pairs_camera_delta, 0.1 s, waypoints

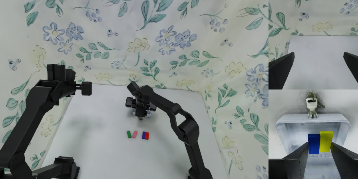R 44 115 866, 2 39 92, -99 -14 8, 35. L -283 -20 666, 4 -17 98, 100 6 -3, 86. Camera 803, 2 -63 -78

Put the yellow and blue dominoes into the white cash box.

R: position x=-3 y=+7 z=+23 rotation rx=+0.6 ry=-0.2 rz=+1.2 grip=-5 | L: position x=+0 y=+0 z=+0 rotation rx=+0.0 ry=-0.1 rz=+0.0
